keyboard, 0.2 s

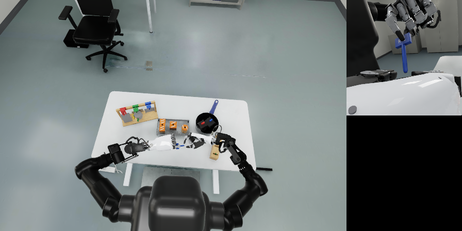R 91 957 264, -89 -5 -45, -45 22 86, 23, tips -54 116 196, -56 175 187, -63 128 153, -84 130 144, -104 131 134. L 42 917 247, 72 69 -10, 69 -73 -5, 6, tips 38 134 189, 46 174 196, 56 130 159, 76 134 150, 96 137 141. Camera 1147, 2 90 43, 100 -2 0

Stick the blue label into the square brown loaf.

R> d4 w2 z6 L> x6
